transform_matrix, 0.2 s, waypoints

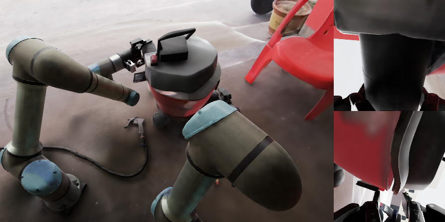R 567 -211 278, 87 47 -17, 5 25 97, 38. L 715 186 301, 84 -55 1, -3 -6 -100, 74. Camera -73 -208 975, 55 21 -81, 36 -93 0
right matrix: -0.497 0.049 0.867 0.567 0.845 0.254 0.470 -0.211 -0.197 0.966 -0.168 0.278; gripper: 0.038
left matrix: -0.549 -0.027 0.836 0.715 -0.834 -0.059 -0.549 0.186 0.064 -0.998 0.010 0.301; gripper: 0.074

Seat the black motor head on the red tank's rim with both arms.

right matrix: -0.497 0.050 0.866 0.567 0.845 0.254 0.470 -0.216 -0.196 0.966 -0.169 0.277
left matrix: -0.549 -0.022 0.836 0.716 -0.834 -0.051 -0.549 0.186 0.054 -0.998 0.010 0.301; gripper: 0.033
